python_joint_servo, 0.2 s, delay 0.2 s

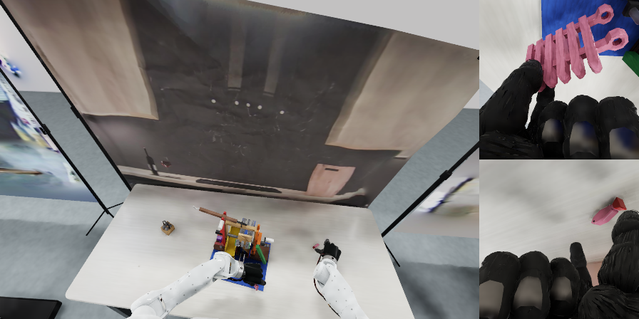R joints -73 -32 42 -74 2 29 -23, 502 -485 38, 55 35 -76, -54 84 -1, 49, tips -15 -111 187, -16 -175 187, -4 -125 121, 9 -127 111, 20 -126 101. L joints 65 -71 -32 -95 65 -37 -25, 286 -119 83, -46 -20 -87, 44 -90 -3, 8, tips 9 130 181, 2 158 179, 1 125 124, 13 124 111, 23 124 101. Camera -57 -39 1274, 71 3 -71, 5 -100 1
right.servo_j([-1.278, -0.563, 0.737, -1.299, 0.030, 0.513, -0.410])
right.gripper.move(0.049)
right.move_thumb(-0.015, -0.111, 0.187)
right.move_index(-0.016, -0.175, 0.187)
right.move_middle(-0.004, -0.125, 0.121)
right.move_ring(0.009, -0.127, 0.111)
right.move_little(0.020, -0.126, 0.101)
left.servo_j([1.143, -1.231, -0.563, -1.658, 1.127, -0.651, -0.445])
left.gripper.move(0.008)
left.move_thumb(0.009, 0.130, 0.181)
left.move_index(0.002, 0.158, 0.179)
left.move_middle(0.001, 0.125, 0.124)
left.move_ring(0.013, 0.124, 0.111)
left.move_little(0.023, 0.124, 0.101)

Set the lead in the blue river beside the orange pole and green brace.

right.gripper.move(0.052)
right.move_index(-0.016, -0.175, 0.186)
right.move_little(0.020, -0.126, 0.100)
left.servo_j([1.121, -1.240, -0.566, -1.618, 1.126, -0.678, -0.423])
left.gripper.move(0.000)
left.move_thumb(0.009, 0.130, 0.180)
